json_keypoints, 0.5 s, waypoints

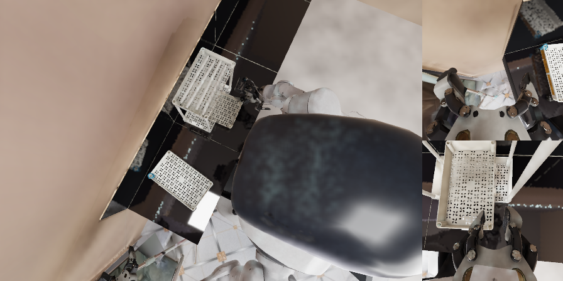R 212 -407 101, 75 -5 -66, -7 -100 0, 40. L 456 443 232, 75 -31 -59, -38 -92 0, 120. Camera 218 14 1062, 5 -15 -99, -95 -31 0
{"right": {"points": [122.4, -401.0, 180.4, 214.0, -377.2, 100.7, 209.8, -437.5, 100.7]}, "left": {"points": [366.7, 479.7, 302.8, 429.4, 377.8, 232.1, 483.2, 507.2, 232.2]}}

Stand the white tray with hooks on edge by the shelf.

{"right": {"points": [144.1, -392.5, 171.7, 239.8, -372.5, 96.0, 233.2, -431.8, 95.6]}}
